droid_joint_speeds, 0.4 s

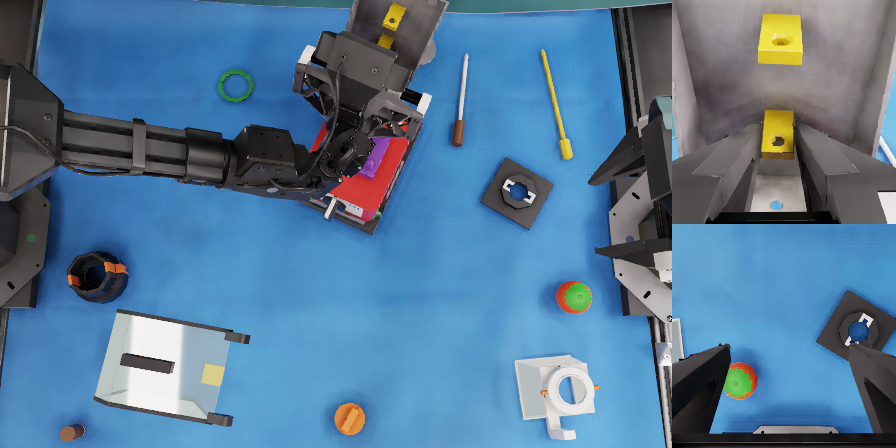R joints 7 -52 48 -3 64 6, -11 -267 226, -1 50 -87, 100 1 0, 64. L joints 1 30 2 80 56 -113, 205 -56 154, 88 -34 -33, -37 -93 -4, 16. Camera -153 3 790, 22 -1 -97, 1 -100 1

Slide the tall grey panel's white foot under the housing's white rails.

[0.00, 0.00, 0.00, 0.00, 0.00, 0.00, 0.04, 0.00, 0.00, -0.01, -0.02, 0.00, 0.02, 1.00]
